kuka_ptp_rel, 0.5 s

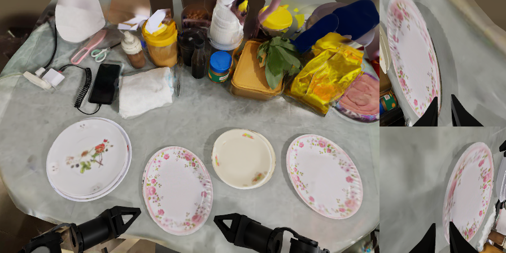R joints 7 -45 42 122 65 18 35, 316 -4 42, 25 71 -66, 23 61 75, 15. L joints -32 62 -12 -118 -60 -28 14, 327 227 39, 33 -67 -66, -30 59 -75, 15. Camera 376 74 640, 33 2 -94, 2 -100 -1

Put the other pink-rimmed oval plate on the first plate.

R: PTP_REL {A1 -0.25, A2 0.13, A3 -0.11, A4 -0.06, A5 -0.23, A6 0.15, A7 0.25}
R: GRIP(14.4)
L: PTP_REL {A1 0.53, A2 -0.30, A3 -0.21, A4 -0.18, A5 0.16, A6 -0.01, A7 0.77}
L: GRIP(13.9)
